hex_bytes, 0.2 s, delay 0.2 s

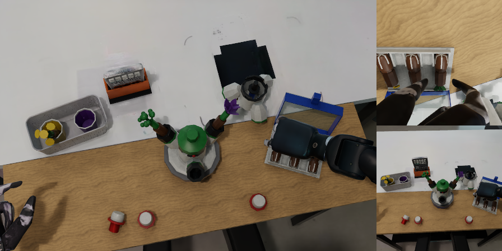R 223 962 303, 3 96 27, -96 -4 26, 38, tips 1 90 169, 0 146 180, -12 94 122, -29 102 125, -46 105 121. L -308 789 157, 71 4 71, -64 -38 67, 28, tips -2 105 158, -3 159 162, 11 110 106, 31 106 108, 49 108 108. Camera 1005, 0 94 35, 100 0 0

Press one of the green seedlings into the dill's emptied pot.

8187F28508038127F99DA800800800800800800800800800800800800800800800800800800800800800A17800800800800800800800800800800800800800800800
